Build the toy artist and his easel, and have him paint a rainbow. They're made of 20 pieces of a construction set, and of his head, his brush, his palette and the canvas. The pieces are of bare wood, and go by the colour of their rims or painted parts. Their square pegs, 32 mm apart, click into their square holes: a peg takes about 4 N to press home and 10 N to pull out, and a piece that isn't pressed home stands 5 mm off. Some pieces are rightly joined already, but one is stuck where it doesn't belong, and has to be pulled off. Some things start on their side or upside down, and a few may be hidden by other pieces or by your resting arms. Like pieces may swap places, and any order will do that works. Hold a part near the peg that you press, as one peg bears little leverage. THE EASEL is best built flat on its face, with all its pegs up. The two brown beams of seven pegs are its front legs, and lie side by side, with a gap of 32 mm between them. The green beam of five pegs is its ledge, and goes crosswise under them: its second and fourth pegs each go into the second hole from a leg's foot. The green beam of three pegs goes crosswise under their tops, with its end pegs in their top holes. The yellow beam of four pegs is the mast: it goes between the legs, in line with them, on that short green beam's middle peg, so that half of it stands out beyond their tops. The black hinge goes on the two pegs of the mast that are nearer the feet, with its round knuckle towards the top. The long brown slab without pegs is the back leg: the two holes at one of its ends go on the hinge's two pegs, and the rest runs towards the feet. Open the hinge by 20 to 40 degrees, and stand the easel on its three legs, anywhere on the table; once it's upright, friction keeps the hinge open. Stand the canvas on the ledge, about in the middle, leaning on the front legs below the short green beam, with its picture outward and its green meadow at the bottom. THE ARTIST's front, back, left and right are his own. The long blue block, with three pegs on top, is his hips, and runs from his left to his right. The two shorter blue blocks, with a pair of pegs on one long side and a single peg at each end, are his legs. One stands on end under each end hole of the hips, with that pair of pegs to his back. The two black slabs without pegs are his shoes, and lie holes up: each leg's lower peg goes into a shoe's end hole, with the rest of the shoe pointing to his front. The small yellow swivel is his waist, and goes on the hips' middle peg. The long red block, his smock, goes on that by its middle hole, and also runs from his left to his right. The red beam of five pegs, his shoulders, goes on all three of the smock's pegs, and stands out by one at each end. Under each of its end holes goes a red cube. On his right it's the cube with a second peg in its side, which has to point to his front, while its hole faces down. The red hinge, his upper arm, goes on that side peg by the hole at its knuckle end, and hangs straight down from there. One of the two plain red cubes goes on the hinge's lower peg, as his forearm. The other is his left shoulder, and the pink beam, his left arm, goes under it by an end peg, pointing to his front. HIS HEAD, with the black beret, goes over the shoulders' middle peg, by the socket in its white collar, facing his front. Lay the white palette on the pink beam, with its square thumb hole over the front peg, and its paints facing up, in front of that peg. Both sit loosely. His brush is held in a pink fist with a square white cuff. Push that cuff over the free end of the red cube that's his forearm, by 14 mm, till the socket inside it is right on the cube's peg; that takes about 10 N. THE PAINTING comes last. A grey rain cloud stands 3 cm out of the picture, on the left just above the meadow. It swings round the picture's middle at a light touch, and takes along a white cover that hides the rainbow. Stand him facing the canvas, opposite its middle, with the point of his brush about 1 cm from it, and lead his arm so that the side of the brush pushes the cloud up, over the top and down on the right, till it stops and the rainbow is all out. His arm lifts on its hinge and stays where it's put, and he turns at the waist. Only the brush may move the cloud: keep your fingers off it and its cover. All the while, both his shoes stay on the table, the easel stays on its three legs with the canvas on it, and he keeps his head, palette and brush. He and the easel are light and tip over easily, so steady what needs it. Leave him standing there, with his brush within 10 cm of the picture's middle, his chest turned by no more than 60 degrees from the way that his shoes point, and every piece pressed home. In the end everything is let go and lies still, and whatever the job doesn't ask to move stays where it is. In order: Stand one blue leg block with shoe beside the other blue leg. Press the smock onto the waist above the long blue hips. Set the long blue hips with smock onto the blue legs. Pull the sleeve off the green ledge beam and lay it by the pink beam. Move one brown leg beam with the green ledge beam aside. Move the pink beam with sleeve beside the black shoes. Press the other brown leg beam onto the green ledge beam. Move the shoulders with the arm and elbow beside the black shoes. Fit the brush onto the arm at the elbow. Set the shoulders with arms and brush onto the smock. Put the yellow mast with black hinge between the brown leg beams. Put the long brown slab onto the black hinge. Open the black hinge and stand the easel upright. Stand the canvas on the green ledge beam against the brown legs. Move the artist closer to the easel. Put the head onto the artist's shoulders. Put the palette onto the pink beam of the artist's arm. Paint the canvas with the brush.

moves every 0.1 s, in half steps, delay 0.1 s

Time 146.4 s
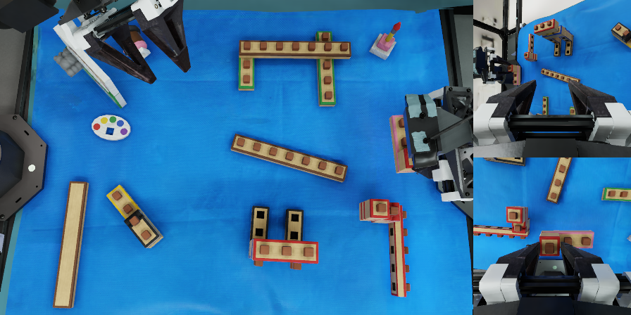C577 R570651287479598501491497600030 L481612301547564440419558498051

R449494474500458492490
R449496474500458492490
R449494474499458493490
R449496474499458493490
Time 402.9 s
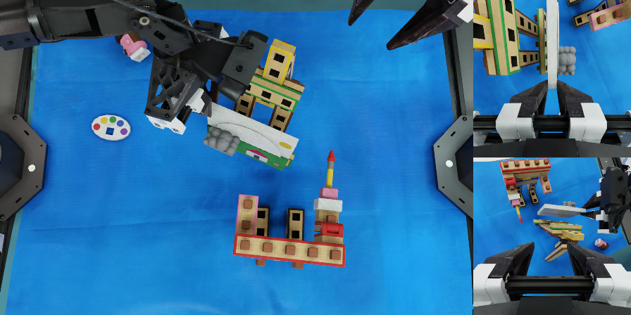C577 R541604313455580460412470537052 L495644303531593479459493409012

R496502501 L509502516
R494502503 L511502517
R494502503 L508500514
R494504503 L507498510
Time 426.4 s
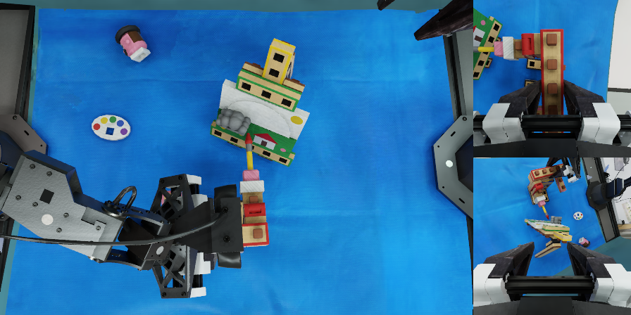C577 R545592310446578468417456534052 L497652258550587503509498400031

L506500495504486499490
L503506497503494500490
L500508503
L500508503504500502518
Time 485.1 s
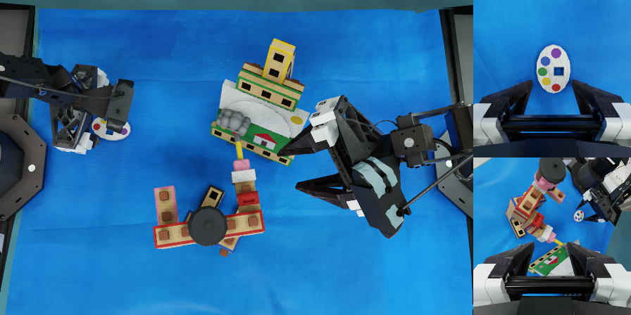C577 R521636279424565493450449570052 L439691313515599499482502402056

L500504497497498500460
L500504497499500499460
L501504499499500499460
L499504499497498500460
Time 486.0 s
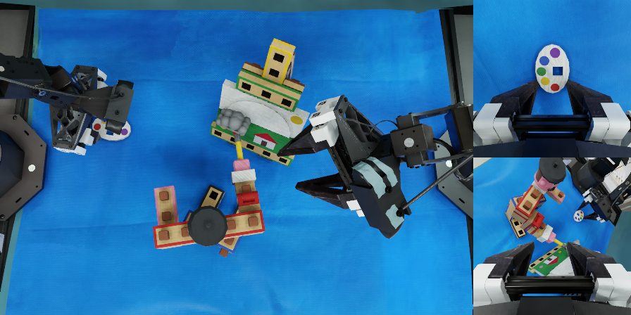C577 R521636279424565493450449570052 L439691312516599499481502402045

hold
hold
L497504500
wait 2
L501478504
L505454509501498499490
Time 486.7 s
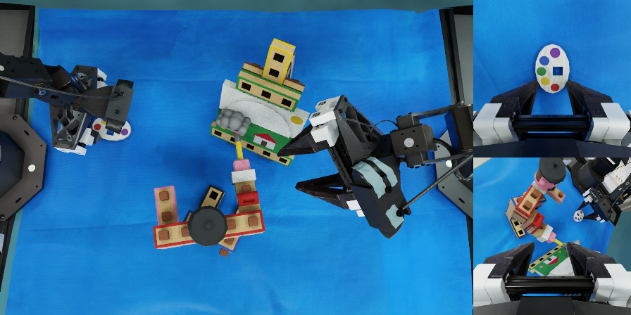C577 R521636279424565493450449570052 L439691312516599498482501402045

L508426506
L515410505
L540406490501494499490
L567406479499488501490
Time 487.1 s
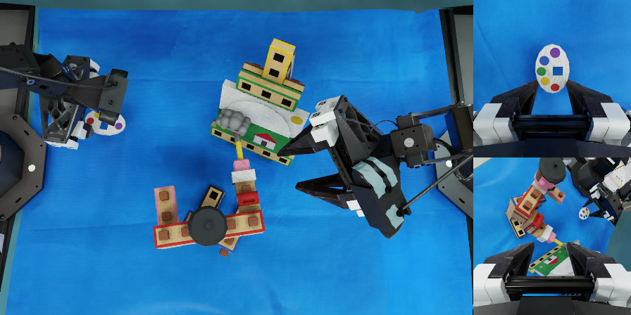C577 R521636279424565493450449570052 L439681312515599498484500401045

L578420466498488504490
L577434462500490503490
L571444462500490503490
L567446457500488500490
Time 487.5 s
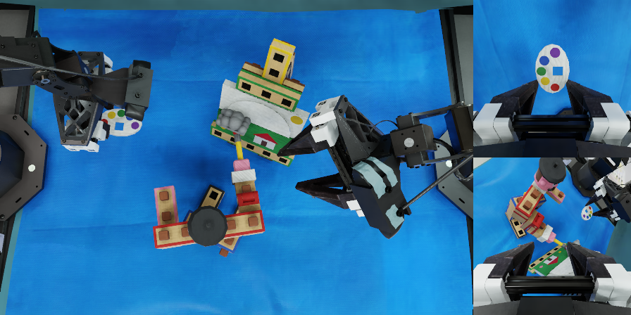C577 R521636279424565493450449570052 L450669307511599498494498400044

L564448454500488500490
L563448450501488501490
L559448446503488500490
L558446441503488497490
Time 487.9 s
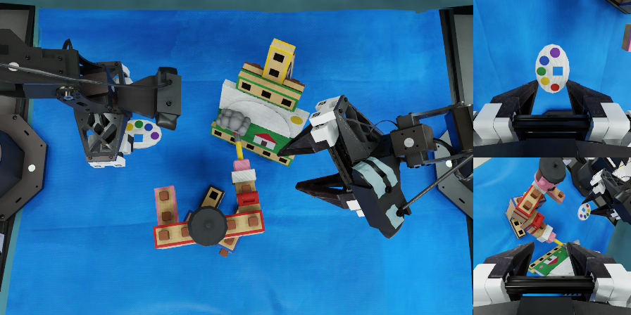C577 R521636279424565493450449570052 L459663299508600498504498400044

L555448439503488497490
L551448437503488497490
L545452440503488497490
L538454446503490497490
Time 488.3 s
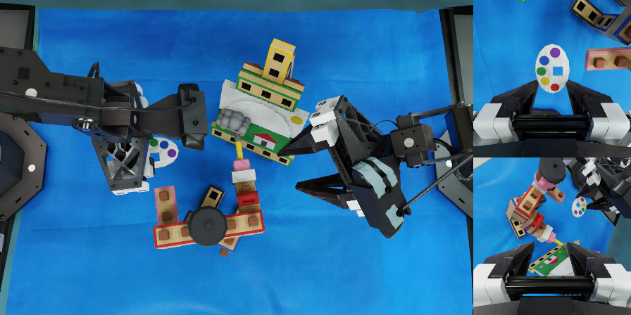C577 R521636279424565493450449570052 L467657289506600500513499401044

L529462457503492497490
L523470463502496493490
L517476465503498492490
L514478468503498492490
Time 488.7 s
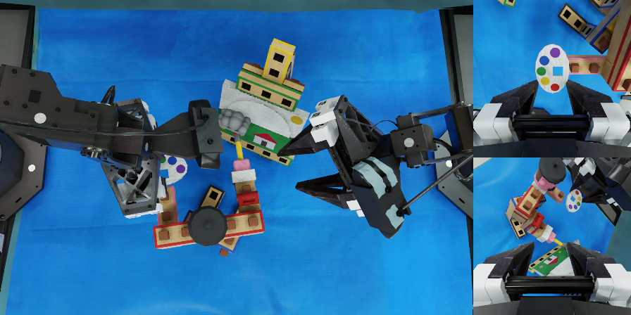C577 R521636279424565493450449570052 L471654282505600502518501402044

L514480474502500490490
L511480479500500492490
L508486482500502492490
L506490483502502490490
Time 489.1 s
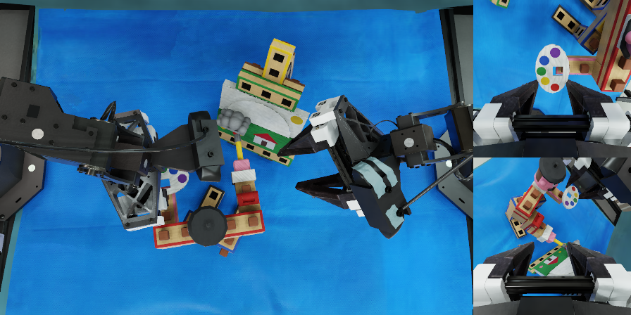C577 R521636279424565493450449570052 L472653279507600502519501402044

L505492482502504487490
L501496486502504490490
L500490492502502493490
L499484496
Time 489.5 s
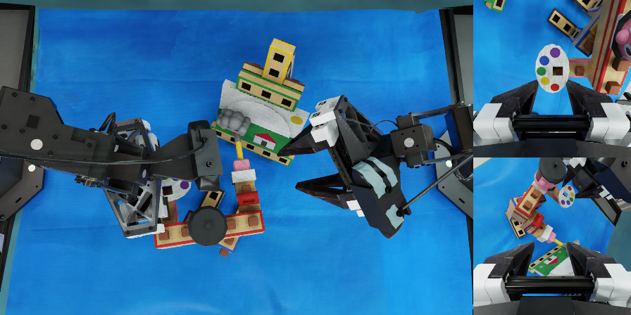C577 R521636279424565493450449570052 L472655277509600503518501402044

L499482496500502494490
L499482496500502494490
L499482496
L500480494500502494490
L500482497
L500480494500502494490
L500480494500500494490
L499482496
L500480494500502494490
L500482494500502494490
L500480497500502494490
L500482494500502494490
L497486494499502493490
L496492496500502492490
L496490493502502490490
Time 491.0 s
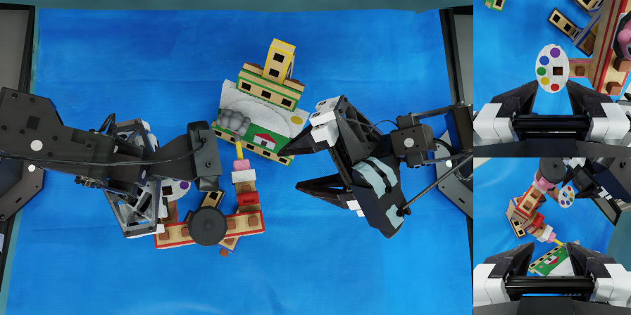C577 R521636279424565493450449570052 L472655277510599503518501402044

L496486493502504490490
L498482491500504489490
L496484493500502489490
L496484493500502489490
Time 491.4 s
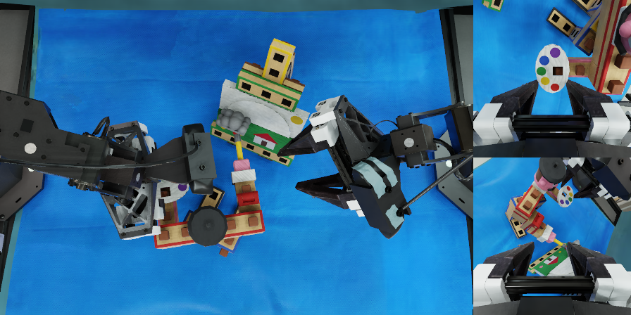C577 R521636279424565493450449570052 L471656277512599503517501401044

L496484493500502489490
L498484491500502492490
L497484494500502492490
L497484494500502492490
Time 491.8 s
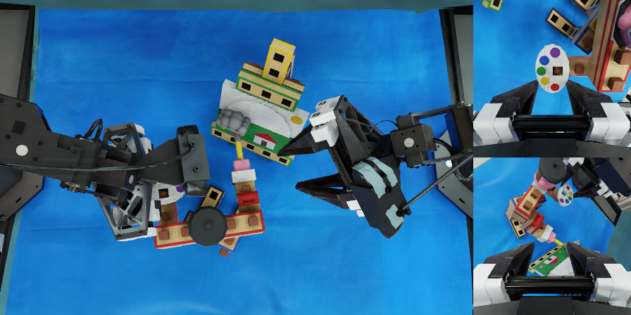C577 R521636279424565493450449570052 L471657276515599503516501401044

L497484494500502492490
L502486496500502494490
L500490497
L503488497
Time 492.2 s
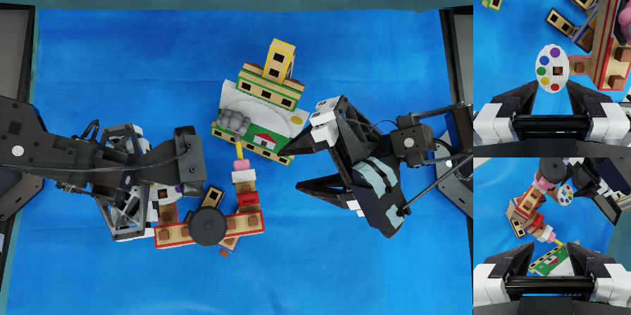C577 R521636279424565493450449570052 L470657276516599503516501401044

L503488497
L503488497
L502488496
L502488496
L502490496
L500488497
L503486497
L500488497
L500488497
L502488496
L500488497
L503486497
L500488497
L500488497
L502494496
L503498497501500499490
L503500497
L500502497
L503500497
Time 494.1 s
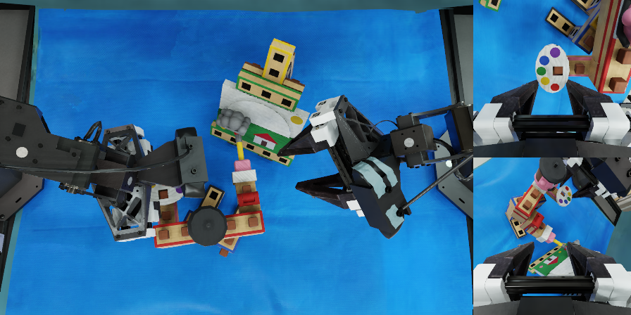C577 R521636279424565493450449570052 L470658276515599503516501401044

hold
L501496501
L503492500
L501492499
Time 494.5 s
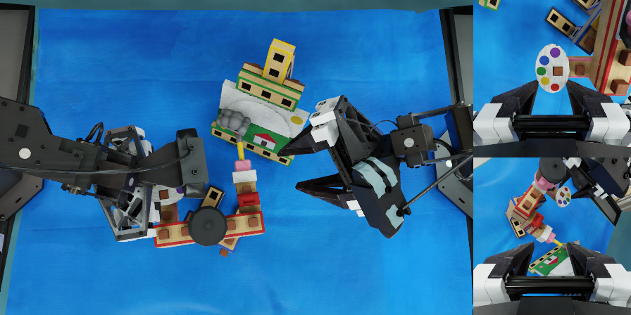C577 R521636279424565493450449570052 L470659276515599503516501401044

L501492499
L501492499
L500490500
L501492499
L501492499
L500492500
L500492500
L500492500
L501492499
L501490499
L501490499
L501492499
L500492497
L501490499
L500490500499502496490
L500488500500504494490
L500490500500504494490
L500490500
L501492501
L500492500500500497490
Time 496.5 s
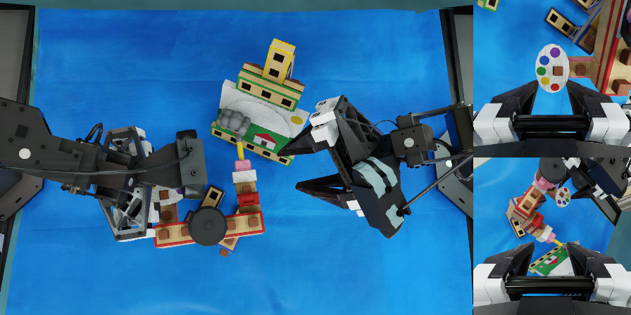C577 R521636279424565493450449570052 L470660276516599503515501401044

L500494500
L503494500
L501494501500500497514
L500494500501500499512
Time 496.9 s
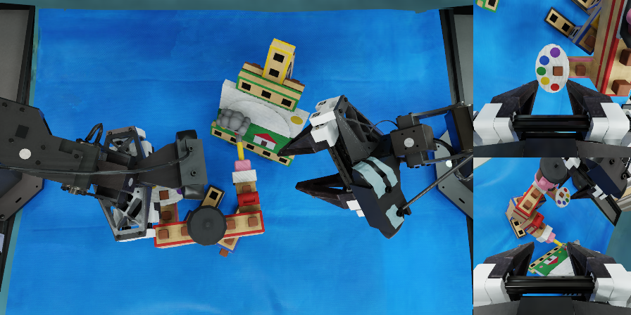C577 R521636279424565493450449570052 L470660276516599503515501401044

L501494501501500499510
L503494500
L500494500
L500494500
L500494500
L500494500
L501492499
L500494500
L500494500
L500494500
L501494499
L501492499
L501494499
L501492499
L500494500
L500494500
L501494499
R494500484500494503500 L499488501
R487502471500490506500 L496486504
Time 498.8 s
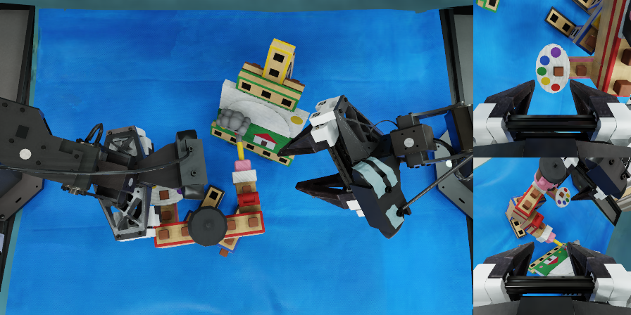C577 R521636279424565493450449570052 L470660276516599504515501401055

R478496450498484515500 L499468496499500496500
R472486434498478524500 L503452492499502493500
R470480429497478530500 L504434499499500490500
R473482432499480531500 L507424510502496487500
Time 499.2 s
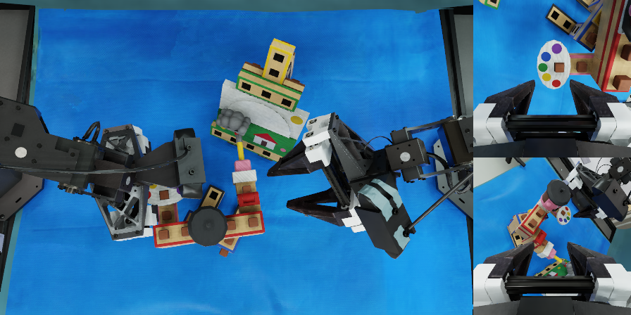C577 R517634270418556485449443565052 L469658276515599504515501401055

R474476440500484535500 L516444535508494479500
R475476444503488535500 L525470556511492471500
R482478457503492533500 L532482573516490464500
R488488475502504523500 L522486553511492474500
